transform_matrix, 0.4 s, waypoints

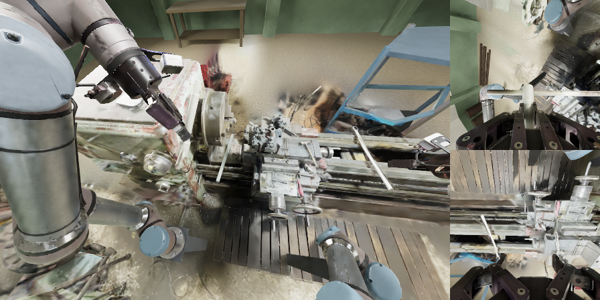R 375 -505 632, 50 -1 -87, 0 100 -1, 87. L 233 219 907, -33 -55 -77, 77 32 -56, 18. Camera 31 77 1162, 54 14 -83, 14 -99 -7
right matrix: -0.866 -0.003 0.499 0.375 -0.008 1.000 -0.010 -0.505 -0.499 -0.012 -0.866 0.632; gripper: 0.087
left matrix: -0.547 0.770 -0.329 0.233 0.774 0.315 -0.549 0.219 -0.319 -0.555 -0.768 0.907; gripper: 0.018

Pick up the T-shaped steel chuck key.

right matrix: -0.770 -0.163 0.617 0.446 -0.058 0.981 0.187 -0.400 -0.635 0.108 -0.765 0.715
left matrix: -0.548 0.767 -0.333 0.230 0.772 0.311 -0.554 0.219 -0.321 -0.561 -0.763 0.910; gripper: 0.000
